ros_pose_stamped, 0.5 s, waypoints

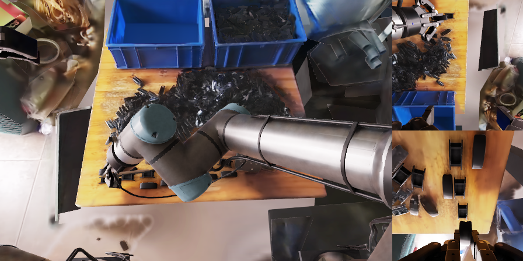R 289 286 95, -1 53 -85, -100 -1 0, 18. L 380 364 429, 48 0 -87, 1 100 0, 87. Camera 69 66 753, 46 -3 -89, -3 -100 2
right_pose: {position: {x: 0.2894, y: 0.2860, z: 0.0947}, orientation: {x: -0.682, y: 0.678, z: 0.196, w: 0.192}}
right_gripper: {position: 0.0183}
left_pose: {position: {x: 0.3797, y: 0.3644, z: 0.4293}, orientation: {x: 0.004, y: 0.968, z: -0.001, w: 0.250}}
left_gripper: {position: 0.0870}

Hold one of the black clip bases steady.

right_pose: {position: {x: 0.2895, y: 0.2861, z: 0.0949}, orientation: {x: -0.682, y: 0.678, z: 0.197, w: 0.193}}
right_gripper: {position: 0.0003}
left_pose: {position: {x: 0.3934, y: 0.3530, z: 0.2940}, orientation: {x: -0.228, y: 0.959, z: -0.068, w: 0.155}}
left_gripper: {position: 0.0876}
